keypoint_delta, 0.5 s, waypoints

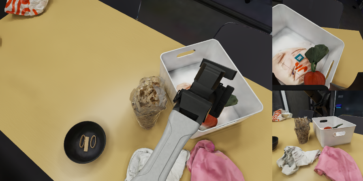R 241 610 254, 62 67 41, 72 -26 -65, 55. Camera 863, -1 89 45, 100 1 0

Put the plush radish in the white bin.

R494494496506496499499498503
